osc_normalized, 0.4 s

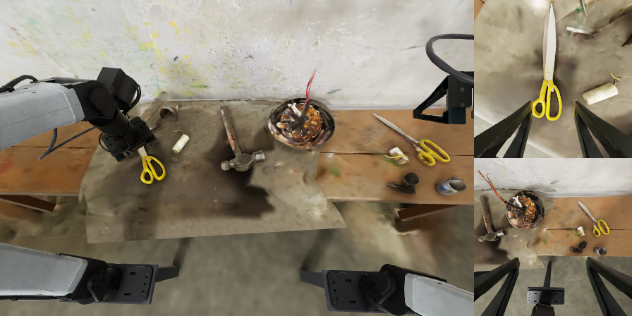R 281 -348 304, 46 3 -89, 2 -100 -3, 98. L 334 295 80, 18 12 -98, 64 -76 2, 61. Camera 55 0 546, 48 2 -88, 3 -100 -1

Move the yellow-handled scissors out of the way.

[0.000, 0.000, 0.000, 0.000, 0.000, 0.000, -1.00, -0.002, 0.000, -0.001, 0.008, -0.001, 0.010, -0.22]
